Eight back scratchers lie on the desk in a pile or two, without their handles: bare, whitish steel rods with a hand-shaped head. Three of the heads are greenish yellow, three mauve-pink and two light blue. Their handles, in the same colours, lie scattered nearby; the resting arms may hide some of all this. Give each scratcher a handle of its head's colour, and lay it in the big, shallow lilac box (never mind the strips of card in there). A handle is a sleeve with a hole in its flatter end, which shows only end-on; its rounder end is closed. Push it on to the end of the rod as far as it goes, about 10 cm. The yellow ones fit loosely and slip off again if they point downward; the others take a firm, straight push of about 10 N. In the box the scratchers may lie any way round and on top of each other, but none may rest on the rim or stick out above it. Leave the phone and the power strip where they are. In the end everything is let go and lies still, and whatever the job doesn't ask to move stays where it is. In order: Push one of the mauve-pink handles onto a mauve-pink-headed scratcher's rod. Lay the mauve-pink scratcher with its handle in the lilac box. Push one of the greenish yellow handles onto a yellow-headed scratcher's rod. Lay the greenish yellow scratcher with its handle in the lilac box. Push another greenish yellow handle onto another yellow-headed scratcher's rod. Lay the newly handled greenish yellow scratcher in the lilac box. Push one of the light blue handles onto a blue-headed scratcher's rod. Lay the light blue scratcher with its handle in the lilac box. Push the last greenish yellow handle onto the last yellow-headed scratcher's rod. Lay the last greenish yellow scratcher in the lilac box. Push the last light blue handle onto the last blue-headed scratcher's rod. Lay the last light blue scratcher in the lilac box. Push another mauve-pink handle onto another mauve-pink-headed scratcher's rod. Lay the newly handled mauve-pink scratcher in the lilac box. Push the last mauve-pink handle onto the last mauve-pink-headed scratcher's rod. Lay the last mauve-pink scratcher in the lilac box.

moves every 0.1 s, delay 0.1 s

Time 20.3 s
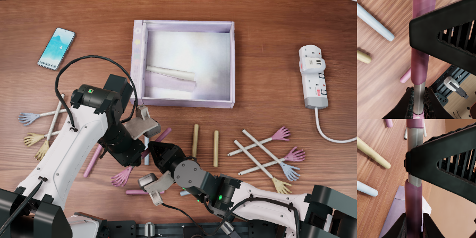C572 R480697294430538561472407526012 L472697283528591470567459438008

R499498500
hold
R500498500501500500523
R499498500501500500523
R500499500500500501516
R503502501 L496501502501503503493
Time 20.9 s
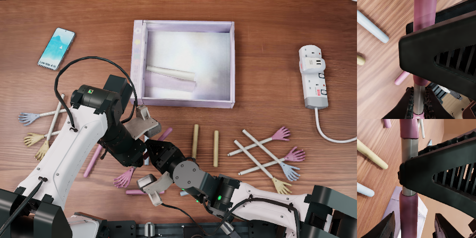C572 R479696294430537561471407523033 L473696283531590469567456441008

R503503501497501501500 L494502502501503504493
R503504500497501501500 L494502503502503503493
R503504500497501501500 L495502503502503503493
R503504500 L496502502502502502493
R511501496 L503501514502499502493
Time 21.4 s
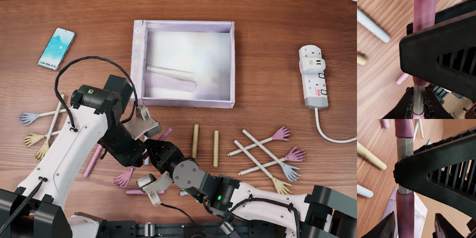C572 R479696294430536561472407523033 L472696283530590470567458439008

R518497492 L510500524503495502493
R531493489493503501500 L522500546505488503493
R539489488488506503500 L530498563507482503493
R538491495474516507500 L534498570507478502493
R534495503463525510500 L534498570505476501493
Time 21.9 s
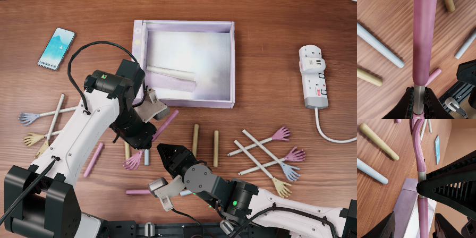C572 R489695290434545560470411534033 L479698297529593478573464442008

R526494509457534514500 L534498570505475500493
R518483512457540520500 L534498571505474499493
R516482512459545522500 L534498570505474498493
R517485511460548520500 L534498571504474497493
R516490509462550518500 L534498571504474496493
